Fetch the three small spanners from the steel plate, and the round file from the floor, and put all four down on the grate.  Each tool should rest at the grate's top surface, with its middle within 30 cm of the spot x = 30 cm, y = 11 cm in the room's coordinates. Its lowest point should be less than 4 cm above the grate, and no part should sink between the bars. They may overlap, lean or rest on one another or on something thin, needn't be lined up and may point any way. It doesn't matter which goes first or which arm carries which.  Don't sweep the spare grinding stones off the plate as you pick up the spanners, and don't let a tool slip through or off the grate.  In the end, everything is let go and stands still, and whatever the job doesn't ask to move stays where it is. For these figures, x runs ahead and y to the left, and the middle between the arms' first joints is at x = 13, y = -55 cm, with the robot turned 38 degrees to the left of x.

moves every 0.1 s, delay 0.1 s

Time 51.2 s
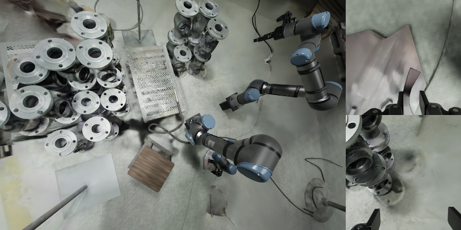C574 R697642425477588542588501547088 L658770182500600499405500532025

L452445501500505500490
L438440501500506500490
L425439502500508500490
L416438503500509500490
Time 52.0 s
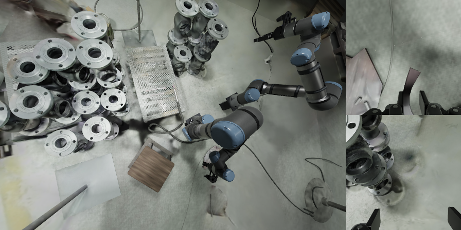C574 R697642425477588542588501547088 L627743183500600499410500543025

L402446513500514500490
L401448516500514500490
L400453521500515500490
L400457526500515500490
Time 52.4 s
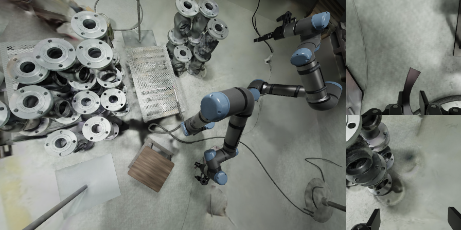C574 R697642425477588542588501547088 L603730187500600499415500553025

L400464534500516500490
L400470540500516500490
L402477548500516500490
L404483555500516500490
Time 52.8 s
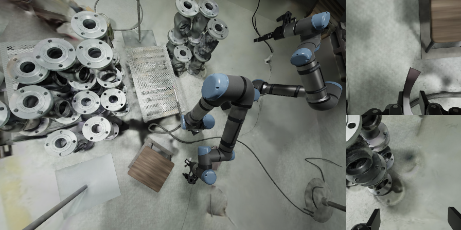C574 R697642425477588542588501547088 L579721194500600500423500563025

L409489563500516500490
L413493569500516500490
L419496577500517500490
L424497582500517500490
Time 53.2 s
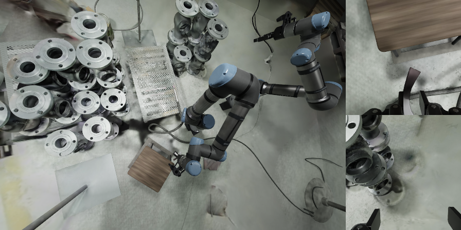C574 R697642425477588542588501547088 L556718209499600500432500573025

L432498589500517500490
L438498593500516500490
L446499598500516500490
L452499601500516500490
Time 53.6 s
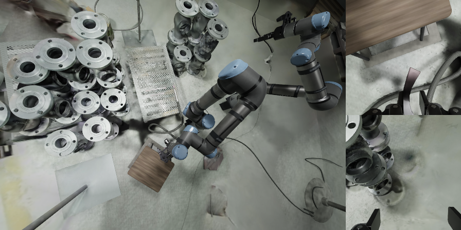C574 R697642425477588542588501547088 L539717230500600500443500582025

L460499605500515500490
L466499607500515500490
L474499609500514500490
L479498610500514500490
